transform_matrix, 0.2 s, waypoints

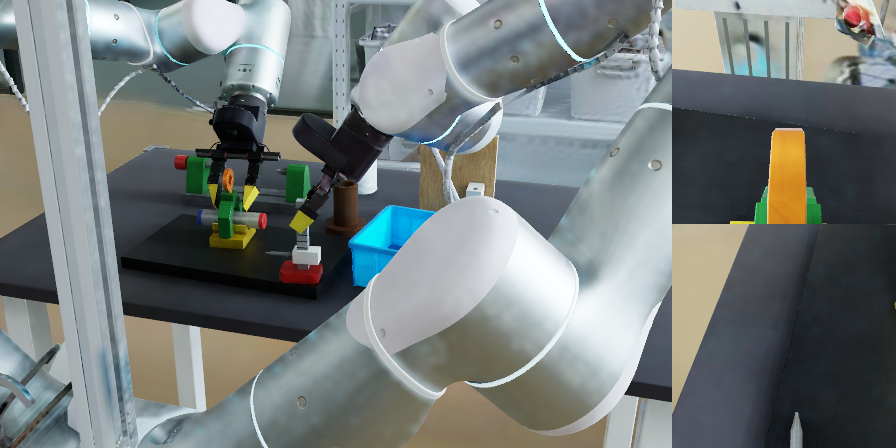R 460 -37 116, -7 57 -82, 99 12 0, 34. L 565 124 86, -69 -8 -72, -11 99 0, 43. Camera -563 -394 560, 88 27 -39, 29 -96 -1
right matrix: -0.101 0.993 -0.067 0.460 0.815 0.121 0.567 -0.037 0.571 0.003 -0.821 0.116; gripper: 0.034
left matrix: -0.718 -0.113 -0.687 0.565 -0.080 0.994 -0.080 0.124 0.692 -0.003 -0.722 0.086; gripper: 0.043

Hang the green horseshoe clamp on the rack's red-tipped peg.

right matrix: -0.100 0.993 -0.067 0.461 0.815 0.120 0.567 -0.040 0.571 0.002 -0.821 0.126; gripper: 0.036
left matrix: -0.771 -0.112 -0.626 0.565 -0.084 0.994 -0.073 0.124 0.631 -0.003 -0.776 0.099; gripper: 0.044
